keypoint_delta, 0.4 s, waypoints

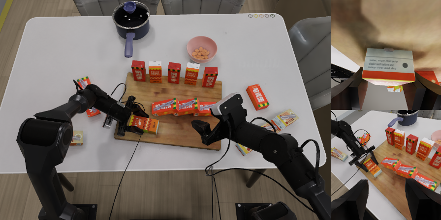R 111 616 266, -58 59 56, 77 18 61, 55. L -89 823 331, 69 70 -15, 20 1 98, 51. Camera 863, 0 90 43, 100 0 0

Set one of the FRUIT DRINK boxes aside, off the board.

R500500500504501503497499497 L503490499500497495503501513
